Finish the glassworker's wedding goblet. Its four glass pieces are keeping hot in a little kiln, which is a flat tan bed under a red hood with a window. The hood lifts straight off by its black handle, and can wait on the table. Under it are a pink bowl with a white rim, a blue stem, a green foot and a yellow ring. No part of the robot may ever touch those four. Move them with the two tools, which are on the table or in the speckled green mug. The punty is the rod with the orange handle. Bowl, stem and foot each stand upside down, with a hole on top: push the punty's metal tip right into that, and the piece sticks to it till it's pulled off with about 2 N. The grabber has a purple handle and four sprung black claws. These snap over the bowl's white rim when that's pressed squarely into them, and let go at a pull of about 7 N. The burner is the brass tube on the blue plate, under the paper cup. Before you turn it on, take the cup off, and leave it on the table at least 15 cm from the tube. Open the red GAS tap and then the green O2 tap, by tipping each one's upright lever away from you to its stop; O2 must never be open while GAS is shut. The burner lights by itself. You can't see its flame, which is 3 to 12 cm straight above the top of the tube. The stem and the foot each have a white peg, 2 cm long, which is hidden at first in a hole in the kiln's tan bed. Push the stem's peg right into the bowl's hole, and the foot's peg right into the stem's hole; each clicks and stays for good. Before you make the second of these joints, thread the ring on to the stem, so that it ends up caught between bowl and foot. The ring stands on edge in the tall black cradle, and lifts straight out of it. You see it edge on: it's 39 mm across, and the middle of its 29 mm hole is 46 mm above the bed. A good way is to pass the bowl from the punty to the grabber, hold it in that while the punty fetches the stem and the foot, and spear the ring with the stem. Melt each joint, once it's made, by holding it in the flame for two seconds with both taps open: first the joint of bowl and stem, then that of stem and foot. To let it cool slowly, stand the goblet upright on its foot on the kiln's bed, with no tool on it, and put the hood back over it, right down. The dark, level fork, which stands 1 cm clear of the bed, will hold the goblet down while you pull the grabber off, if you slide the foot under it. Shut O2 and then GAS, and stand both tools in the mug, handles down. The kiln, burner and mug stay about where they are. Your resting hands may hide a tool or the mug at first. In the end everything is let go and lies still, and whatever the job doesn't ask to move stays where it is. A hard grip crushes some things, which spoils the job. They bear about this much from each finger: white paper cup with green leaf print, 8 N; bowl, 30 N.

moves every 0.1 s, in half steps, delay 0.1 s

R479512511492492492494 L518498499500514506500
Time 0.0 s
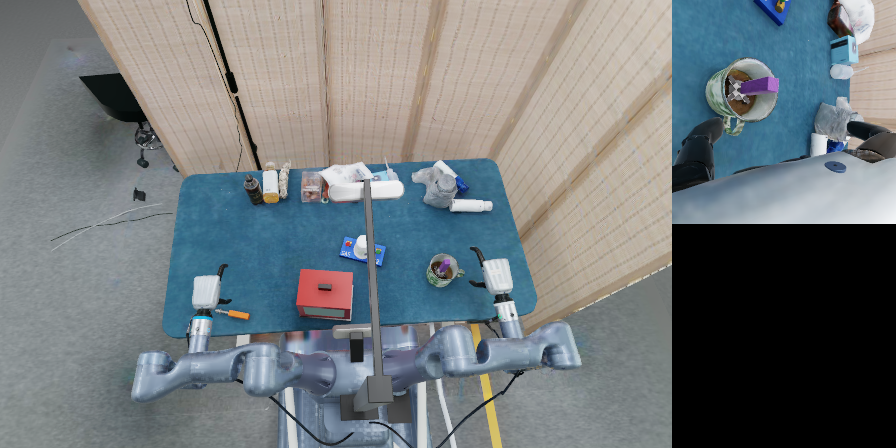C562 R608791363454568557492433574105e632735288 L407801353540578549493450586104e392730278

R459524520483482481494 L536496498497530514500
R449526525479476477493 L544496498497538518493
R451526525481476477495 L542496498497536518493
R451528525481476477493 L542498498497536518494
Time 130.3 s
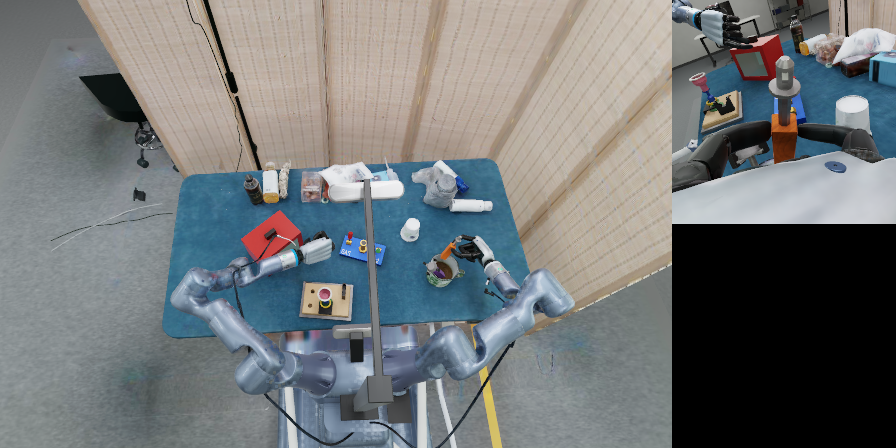C562 R599802383406521528533527591019e623715314 L482804393496574567600506500057e411724326

R521506491 L514508509487484489506
R506502498 L519512513479476485506
R504502498 L523516513475472485506
R504502498 L523518513475472485505
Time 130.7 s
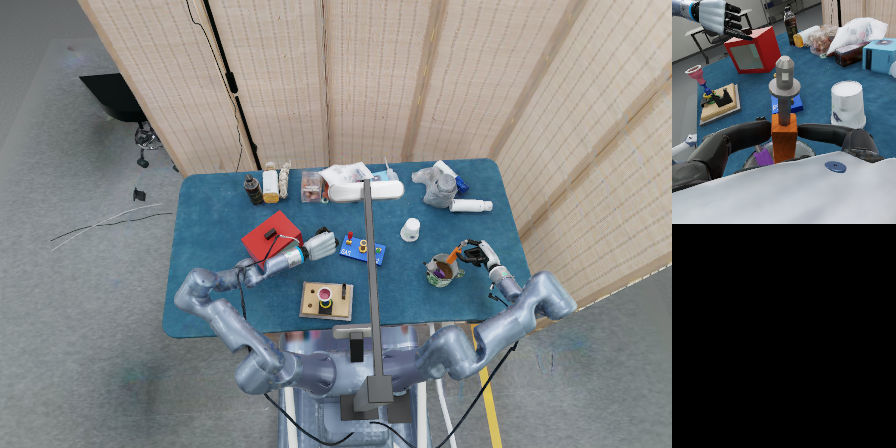C562 R602803381407523530536527589019e624715313 L485806395494582557599498514060e412727326

R504502498 L523520513473470485506
R504502498 L523522515473470485505
R504502498 L527524513471470482506
L529524516473470485505
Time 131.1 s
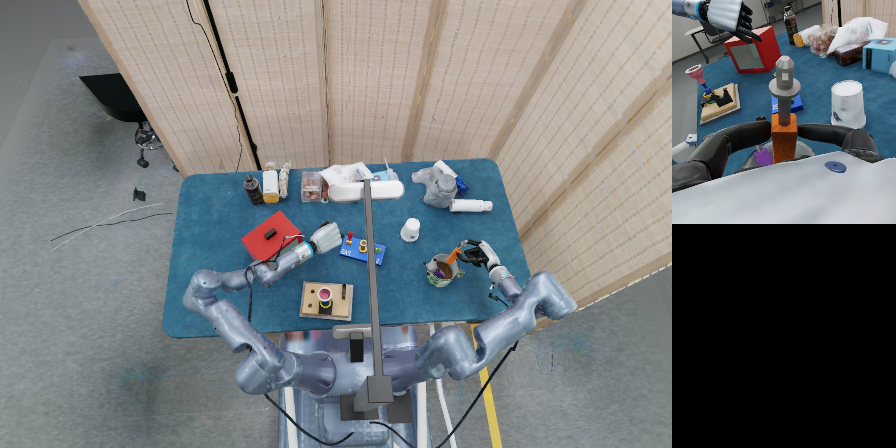C562 R603803381407523530536527589019e624715313 L489809399492591541593492535063e414732328

L529524520475468485505
L529524520475468487500
L531524520477468487500
L533522522479468487500
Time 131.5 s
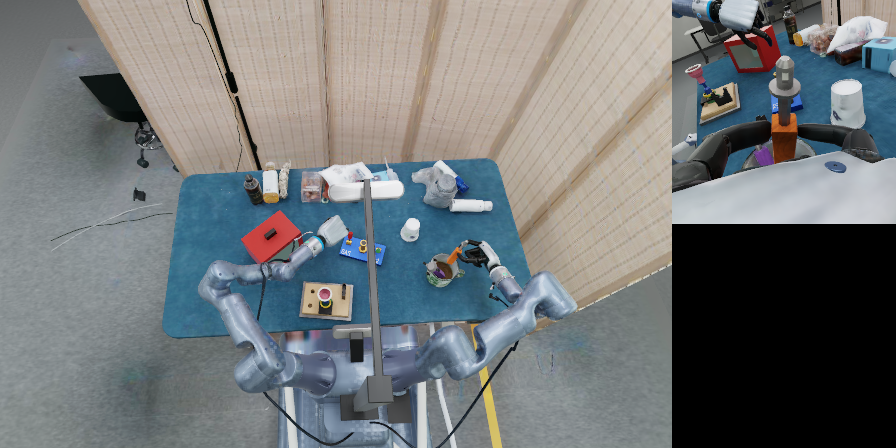C562 R603804381408523530536527589019e624715313 L495815403495598521581492559065e425732336

L533526520479468489500
L535526520481466489500
L535526516483468489500
L531522512486474491500
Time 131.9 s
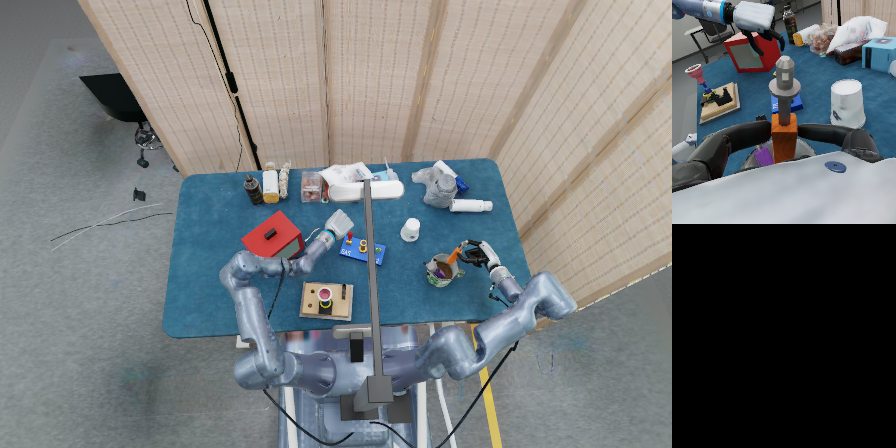C562 R603804381408523530536528589019e624715313 L501820407499600508566495575065e437732341

L525518511488480491500
L514510507494490496500
L512508503494490496500
L516508503494488496500
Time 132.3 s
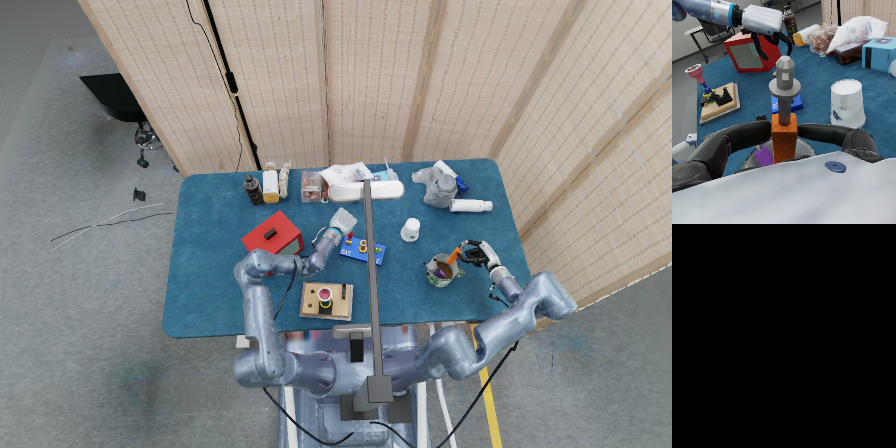C562 R603804381408523530536528589019e624715313 L504823409503600501556498583065e445733343

L516508505494490496500
L514508505494490496500
L514508505494490496500
L516508503496492496500
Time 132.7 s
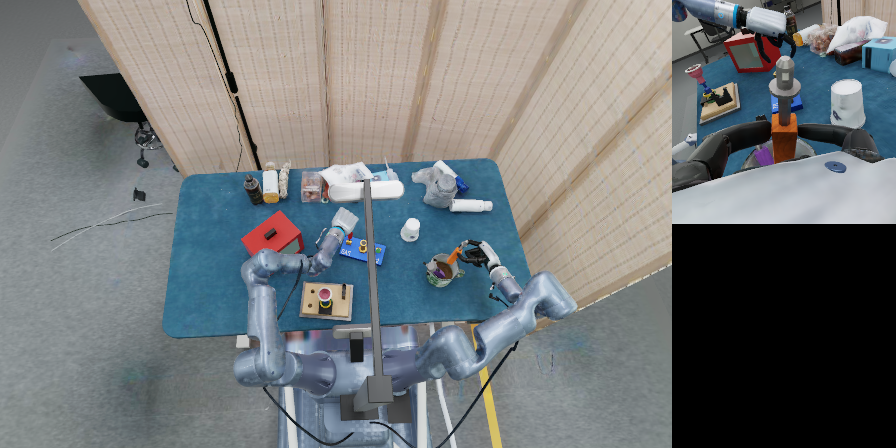C562 R603804381408523530536528589019e624715313 L506825410506600497549499587065e450734343

L512506503496492498500
L506502500
L504500502
hold
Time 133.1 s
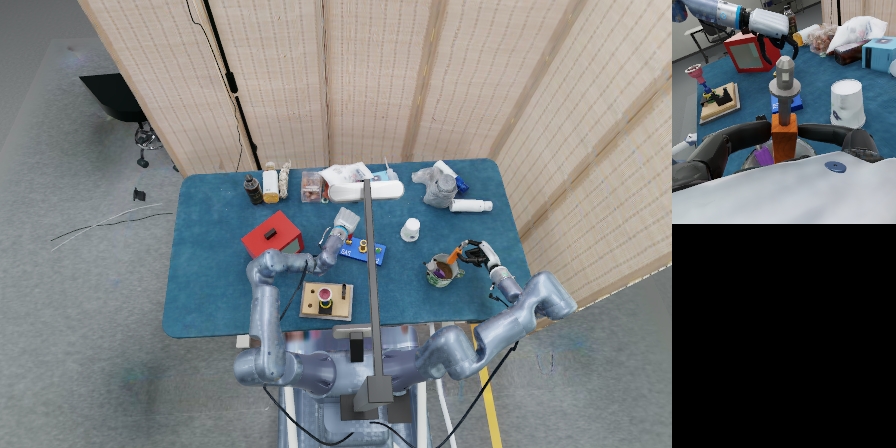C562 R603804381408523530536528589019e624715313 L508826410507600496545501589065e453735344

hold
hold
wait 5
R496528502 L500520498
R494556506502500500490 L500542498
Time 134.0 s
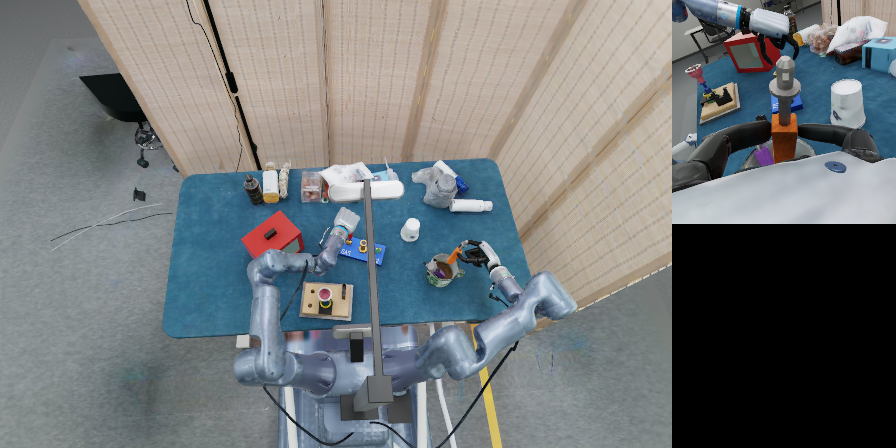C562 R603804381408524530536527589019e624716313 L508826411507600496545501589065e453735344

R490560503 L497542488
R492548502 L493528482
R496536502 L491512479
R496530502 L491506475
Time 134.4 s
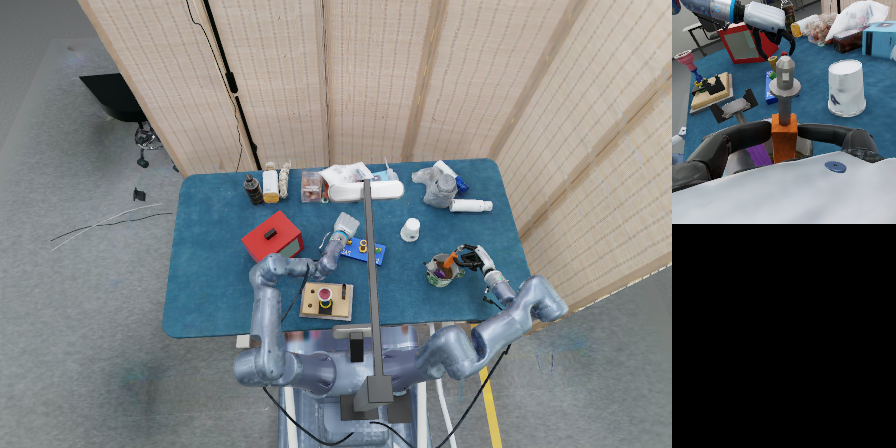C562 R602815381408524530536527589019e625726314 L508833408507600495545501589065e453740343

R496524502 L489500475
R496524502 L487498475
R498514502 L487500477
R496504502 L487500477
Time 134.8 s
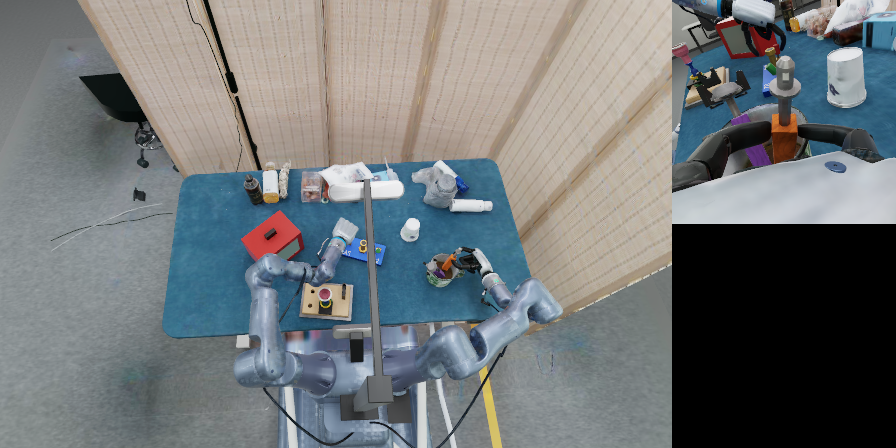C562 R602820381408524530536527589019e625731314 L507833403507600495546501589066e451740343

L487500475
L487500473
L491500485
L494502494
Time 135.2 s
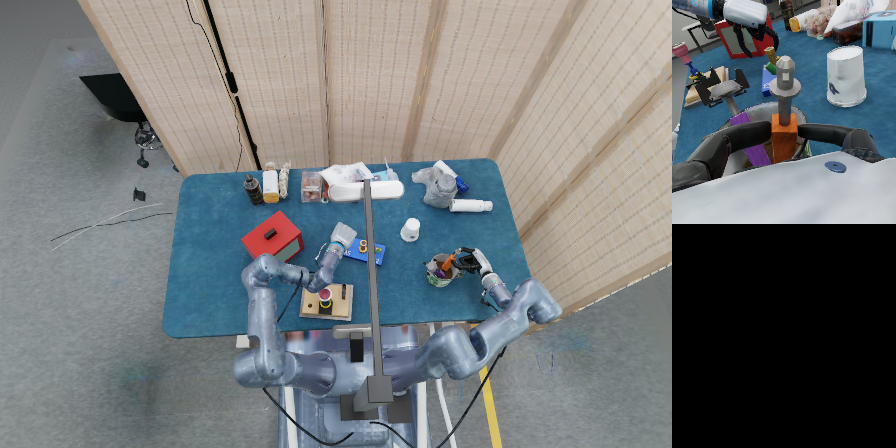C562 R602821381408523530536527589019e625732314 L505832399507600496546500589067e448740342

L496474504500500498500
L495446510
L497444516
L478452507513500491500
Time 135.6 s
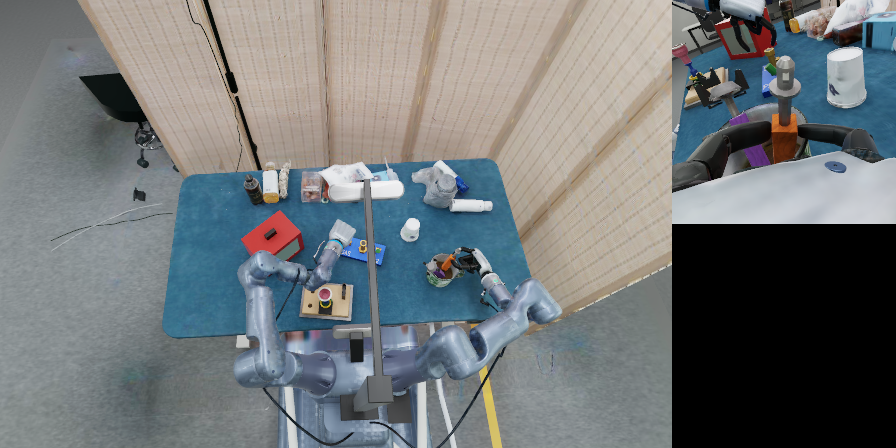C562 R602821381408523530536527589019e625732314 L504826400508600496546500589067e445736343

L454458498523500483500
L446466503523498487500
L444468503523502487500
L440466499525506483500
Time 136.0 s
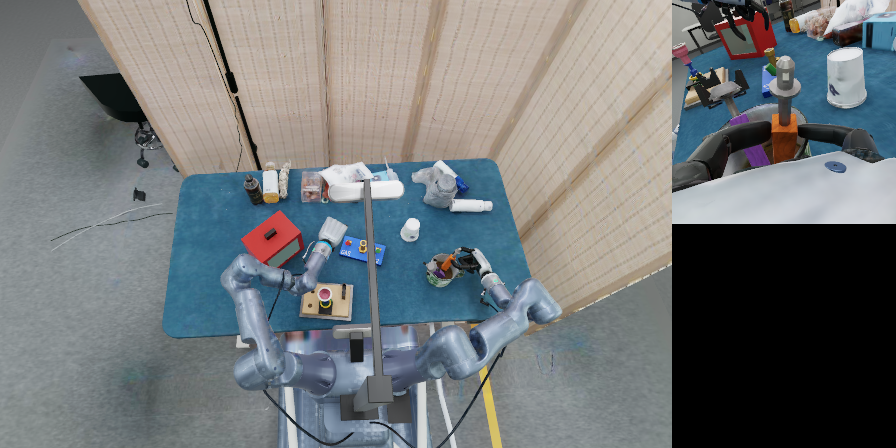C562 R602821381408523530536527589019e625732314 L497818400518598509545484588068e434737339

L442474501521504489500
L444474499521508491500
L440468499523512489500
L432474500520510493500
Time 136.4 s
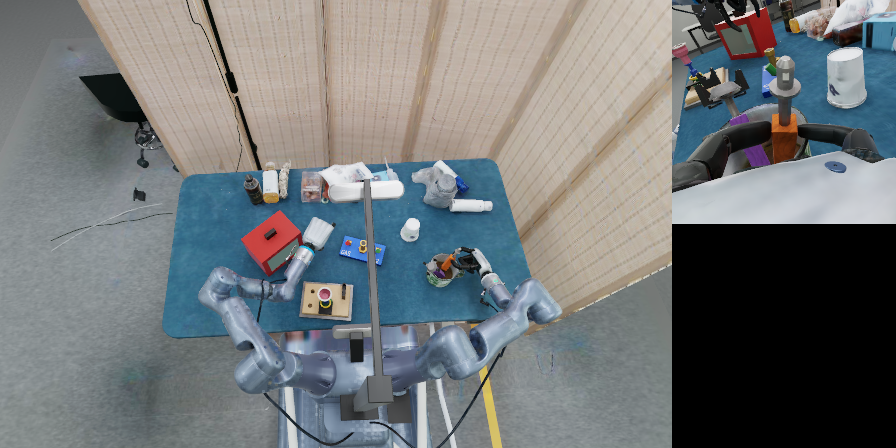C562 R602821381408523530536527589019e625732314 L486812399529593522547466582068e419739331

L436474497516514499500
L434470492512518503500
L426468494512516505500
L450480497510510505500
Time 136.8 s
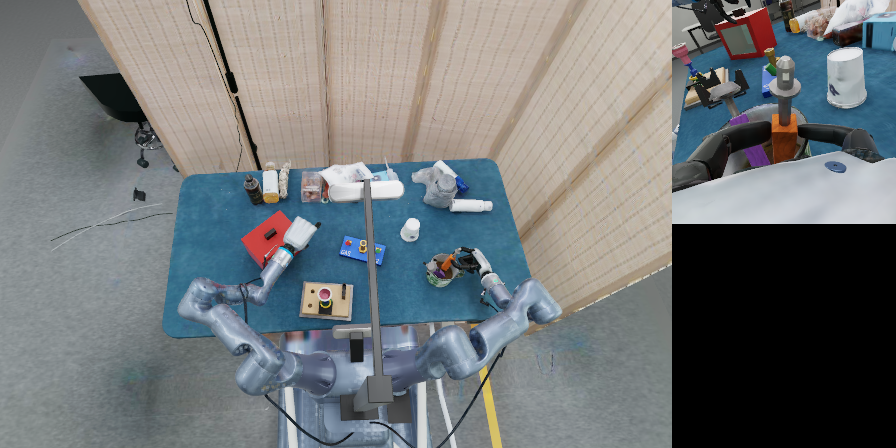C562 R602821381408523530536527589019e625732314 L474806398535590528553457573068e410736323

L452480495504512508500
L444472491498516508500
L426466494499514514500
L454478496501510510500
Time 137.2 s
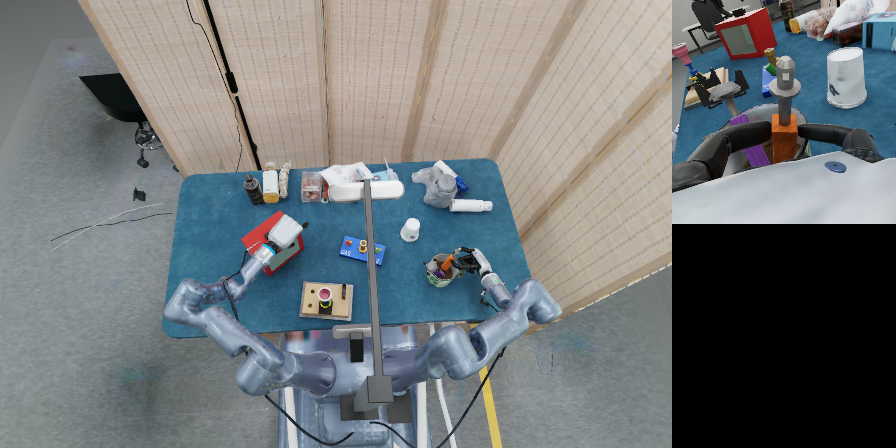C562 R602821381408523530536527589019e625732314 L462802397534591525561459567068e406727320

L454480498497510514500
L442480497489514517500
L430476504489514521500
L441490509487510523500
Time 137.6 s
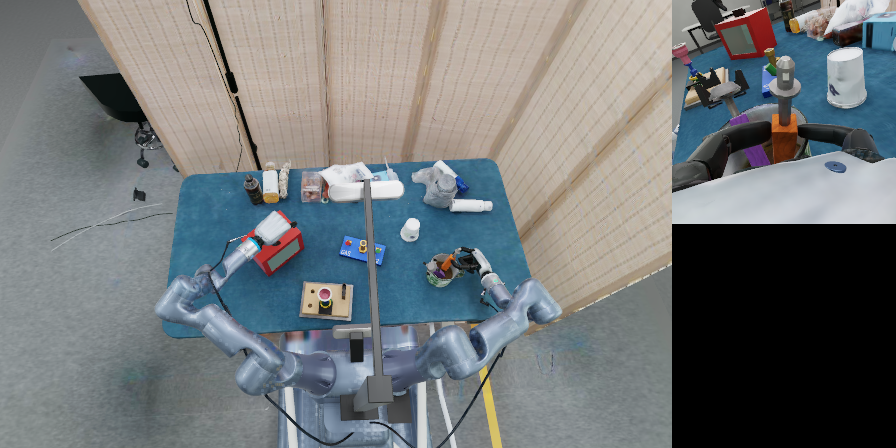C562 R602821381408523530536527589019e625732314 L451798396528595517570468564068e407717319

L453500513485506523500
L463504514487504519500
L475502509493504514500
L484506507493502510500
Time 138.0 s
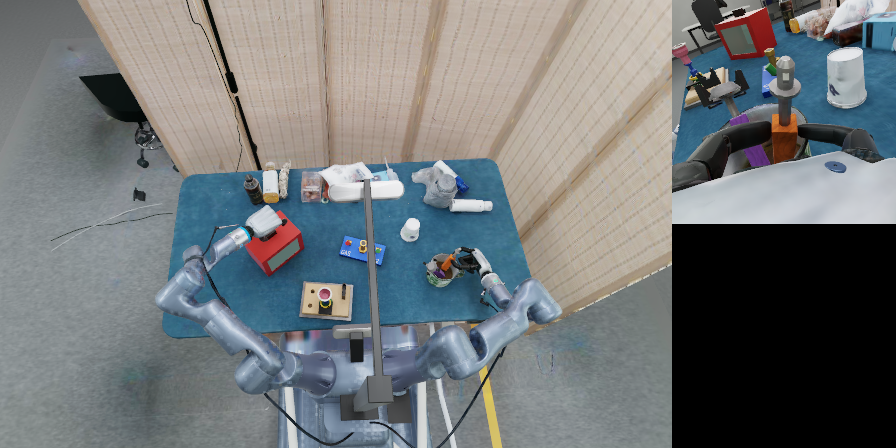C562 R602821381408523530536527589019e625732314 L442797399515599506575484564068e410710322

L485508509491498510500
L487508511491498510500
L490506507492500508500
L490506507494500508500
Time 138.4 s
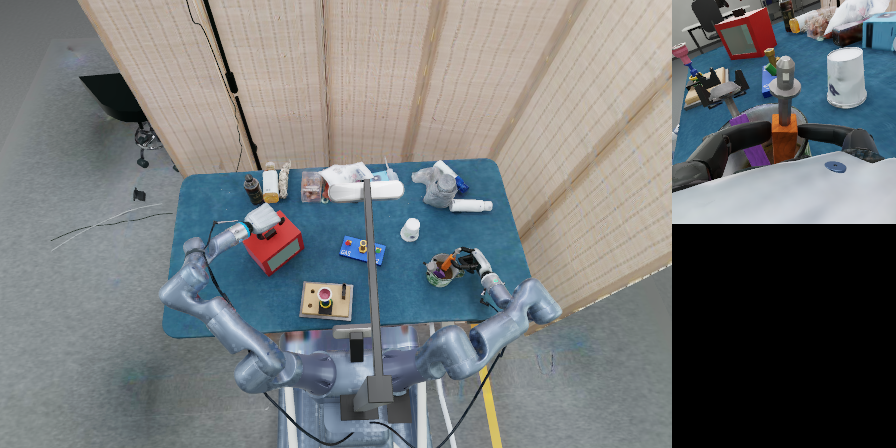C562 R602820381408523530536527589019e625732314 L440799401509600501575493566068e413709324

L490508505494500508500
L490506507494500508500
L492506506496500508500
L498504502
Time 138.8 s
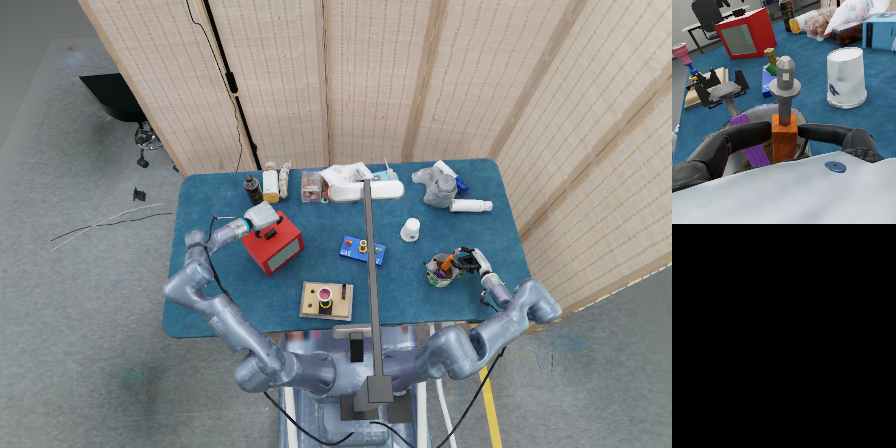C562 R602820381408523530536527589019e625732314 L437800402504600496575499566068e415708326

hold
hold
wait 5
R500500500500500500527 L500520500
R500500500500500500527 L500540500500498500500
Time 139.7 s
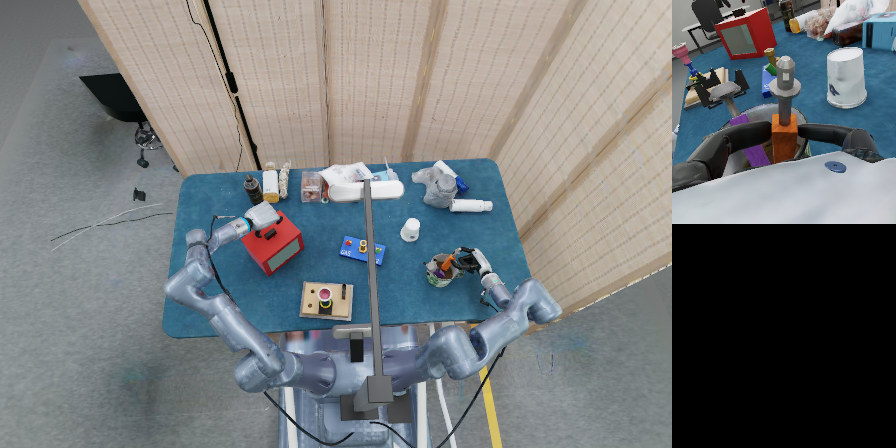C562 R602820381408523530536527589019e625732314 L437801402503600496575501566068e416709326

R514498495500500500515 L498542500
R529498488500500500506 L498532502
R539500482 L498514502500498498460
R539500480 L498504502500498498460
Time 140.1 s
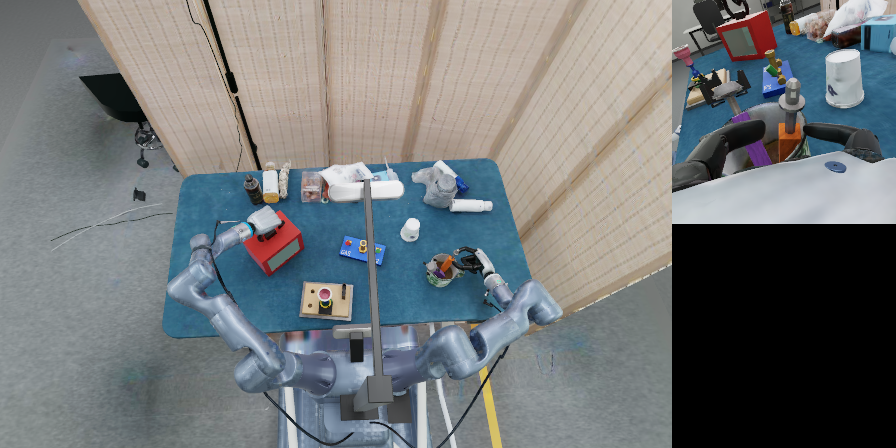C562 R605820380407522531536527589033e625733313 L438808402503600495575501566059e415714327

R545500478 L496498504502498500460
R553500475 L498498504502500500463
R558496471 L498498502500500500463
R554490471 L496498502500500500463
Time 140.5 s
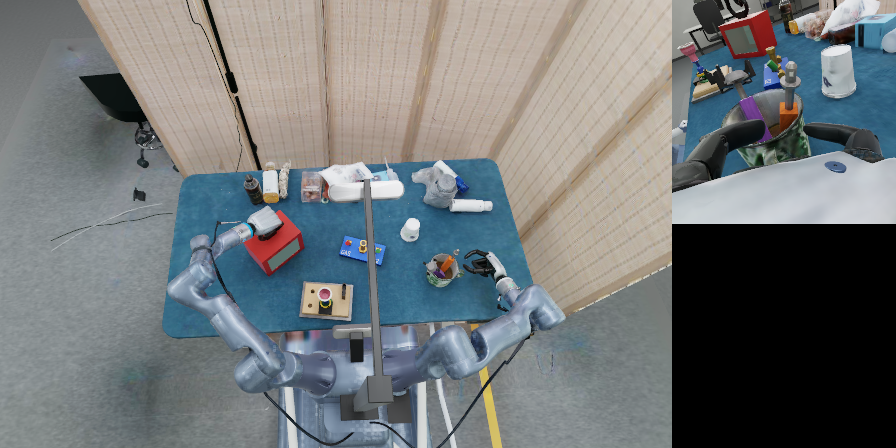C562 R616818376407522531536527589033e627733310 L438808402504600495575500567044e415714327

R535492480
R521482487
R515470491
R516468493
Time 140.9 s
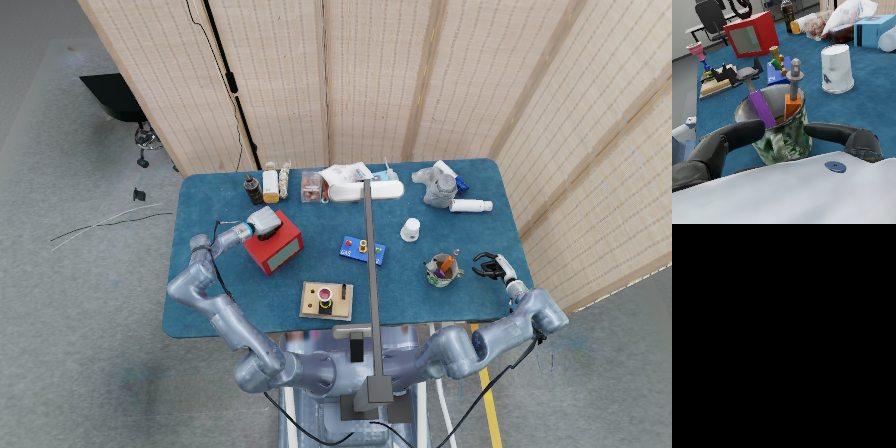C562 R620815374407522530536527589033e627732308 L437808402503600495575501567044e415714327

R512476493
R510480495
R508484496
R506486496
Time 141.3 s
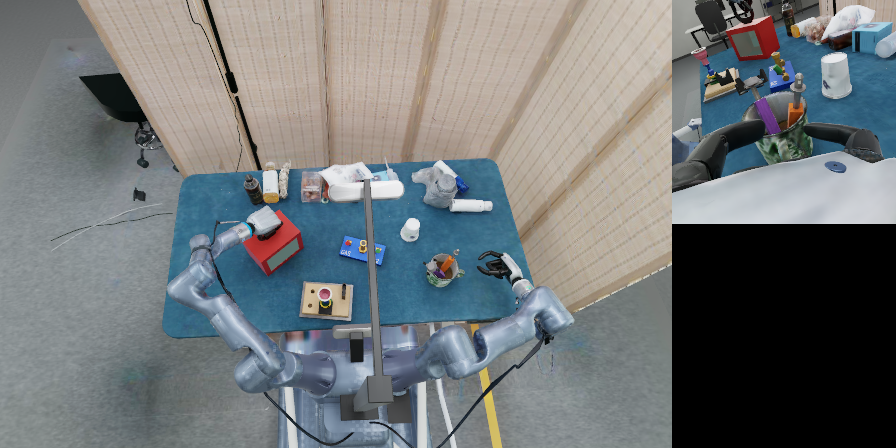C562 R622811373408523531536527589033e628728308 L437808402503600495575501567044e415714327

R506486496
R506486496
R506488496
R504492496
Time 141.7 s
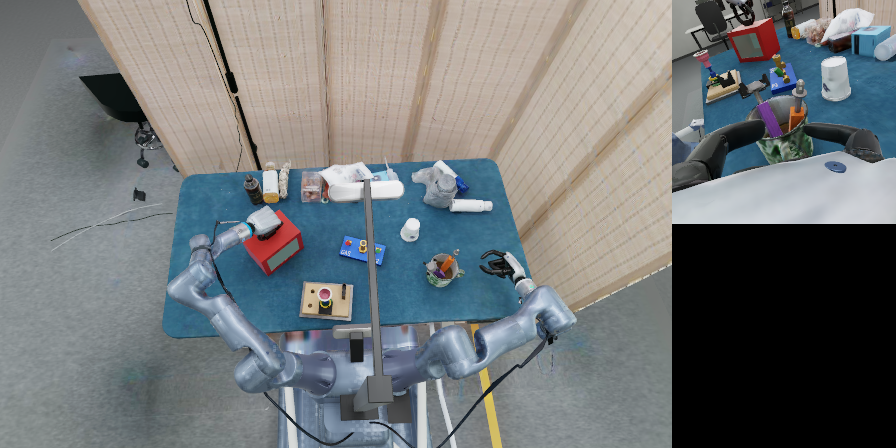C562 R623808372408523531536527589033e628726307 L437808402503600495575501567044e415714327

R502498498
hold
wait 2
L506468496
L511436491500504500490
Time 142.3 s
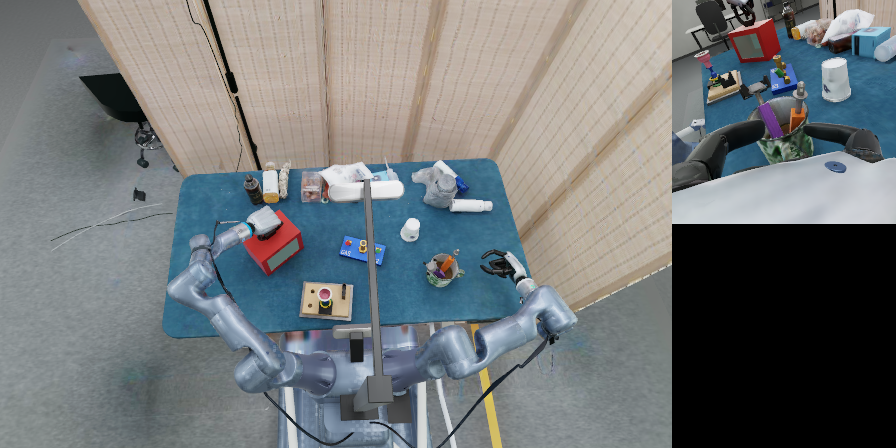C562 R624807372408523530536527589033e628725307 L437808402504600495575501567044e415713327

L534424472502516500490
L555430449502526502490
L570436436500530500490
L569434438500530500490
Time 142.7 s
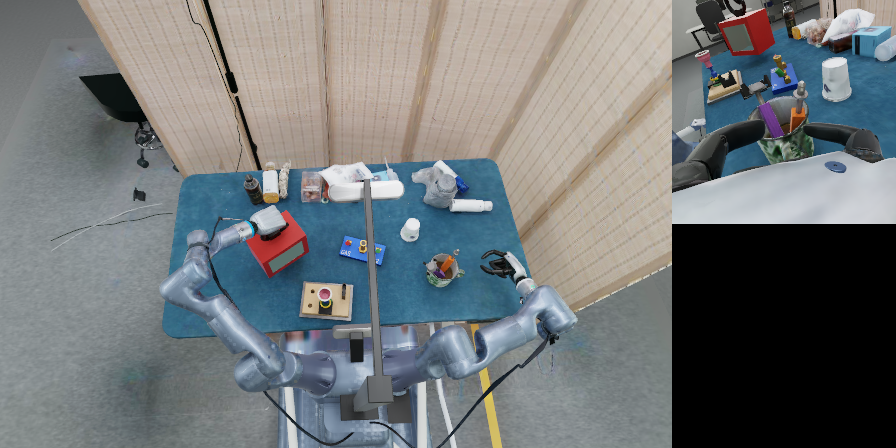C562 R624807372407523530536527589033e628725307 L445794394503600494582501557044e417701323

L567436438500530500490
L569436438500532500490
L567434440502530500490
L569432440502530500490
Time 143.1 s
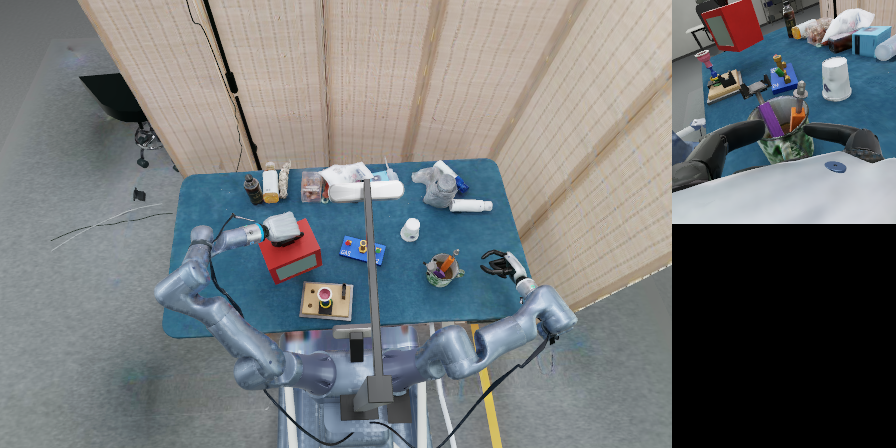C562 R624807372408523530536527589033e628725307 L459781381502600493592501538044e420690317

L559444447500528500490
L551458453500524500490
L546466456500522500490
L532476472502514500490
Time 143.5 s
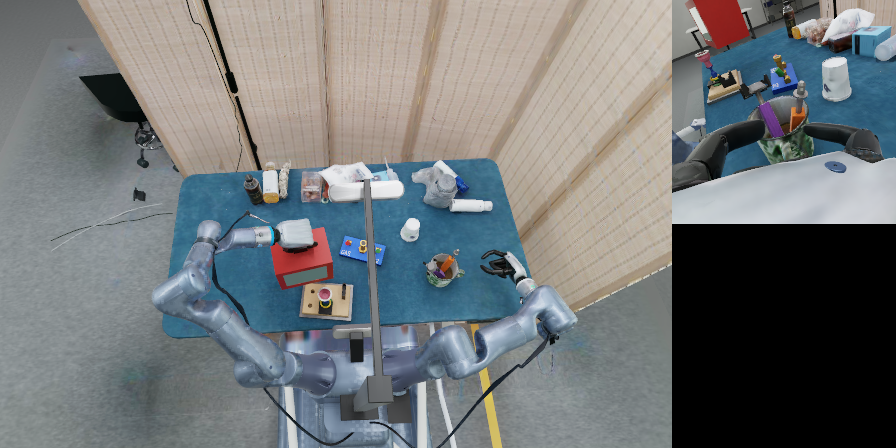C562 R624807372408523530536527589033e628725307 L471771370501600493598501521044e423683312

L532484468502516500490
L538488456500520500490
L547484448500522500490
L532488466500514500490
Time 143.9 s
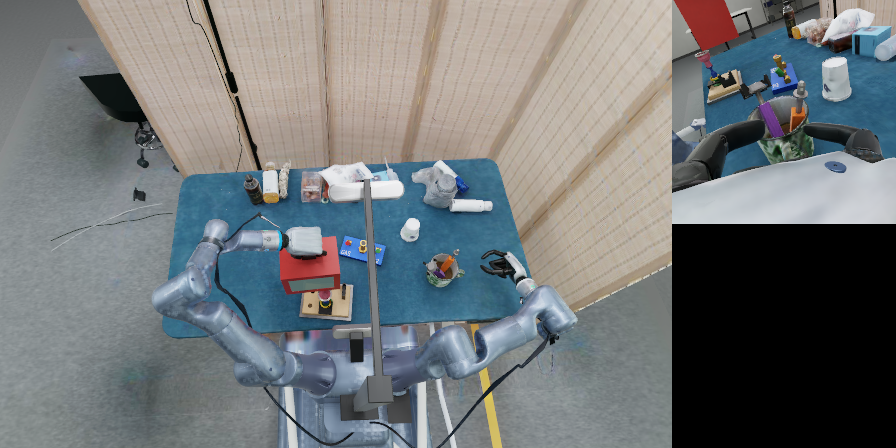C562 R624807372408523530536527589033e628725307 L478768362500600493600501508044e425681310

L523496473500512500490
L522502471500512500490
L524502469500512500490
L519500477500508500490
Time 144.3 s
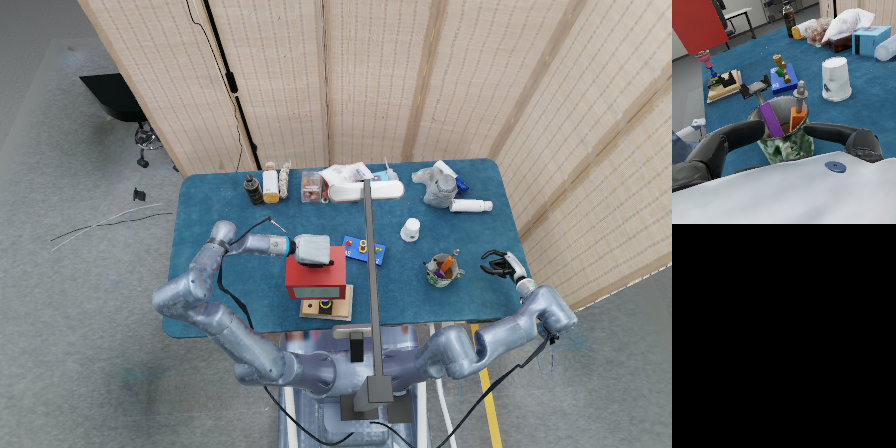C562 R624807372408523530536527589033e628725307 L483767356499600492600501499044e426679309

L515500483502506500490
L513500487502506500490
L511500487
L511500489500504500490
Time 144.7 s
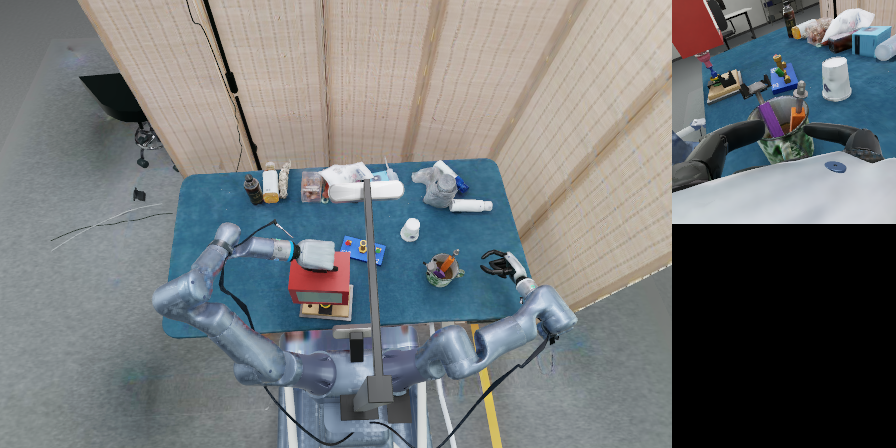C562 R624807372408523530536527589033e628725307 L486767352499600493600500495044e426679308

L511500489500506500490
L511500489500506500490
L509500490
L506500494
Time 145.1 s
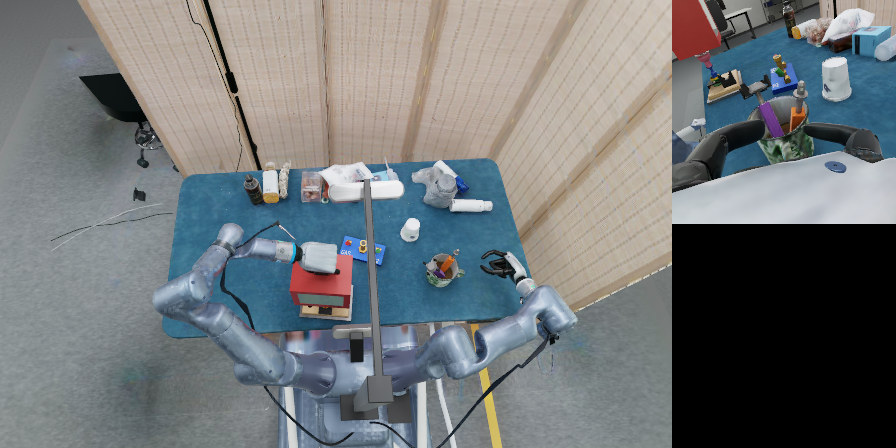C562 R624807372408523530536527589033e628725307 L487767350499600493600500492044e426679308

hold
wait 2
L502520498
L502540500502500498490
L500560498
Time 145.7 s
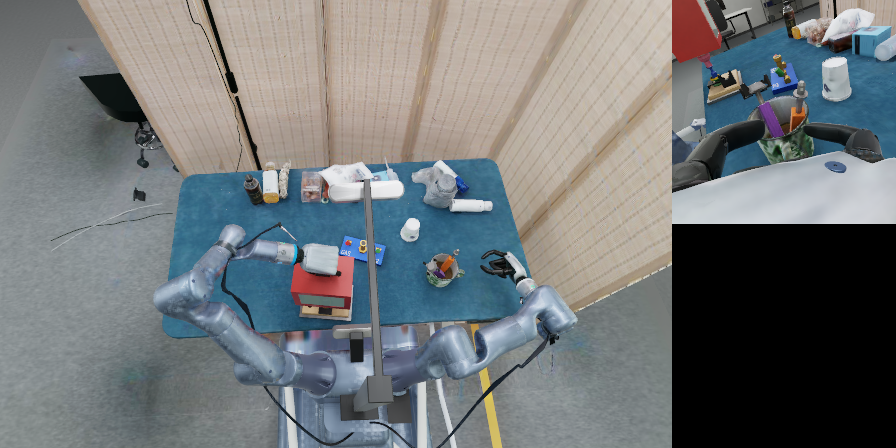C562 R624807372408523530536527589033e628725307 L488771350499600494600500490044e426681311

L500566498
L500570498
L500570498
L500570496
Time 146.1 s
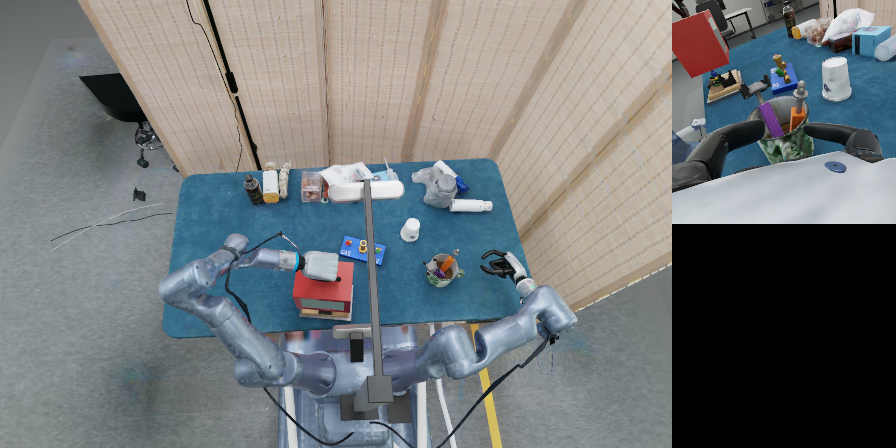C562 R624807372408523530536527589033e628725307 L488783350499600495600500491044e424686317

L500566498
L500542500
L500534502
L502536504
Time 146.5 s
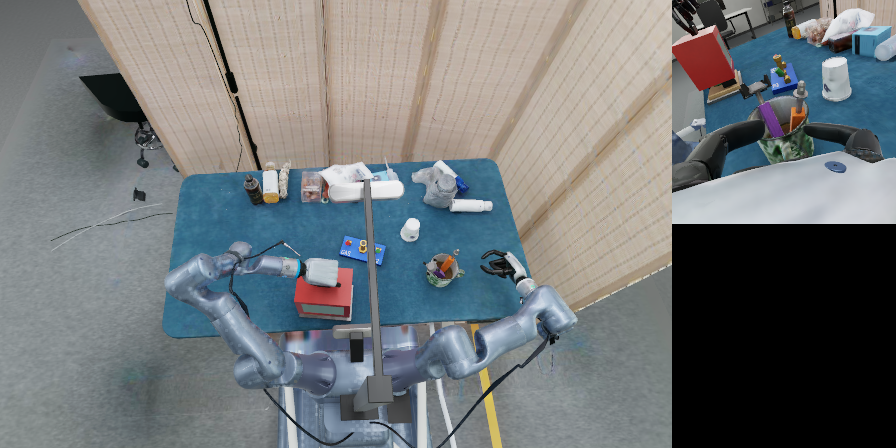C562 R624807372408523530536527589033e628725307 L488795350500600494600500491044e423695324

L500532502
L500524500
L500522502
L500518502
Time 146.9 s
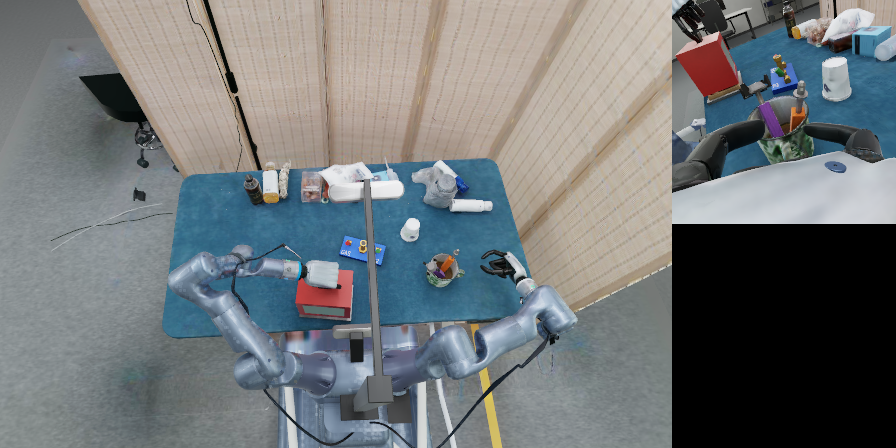C562 R624807372408523530536527589033e628725307 L488800350500600494600500491044e422699326

L500514502
L500514502
L500512502
L500512500
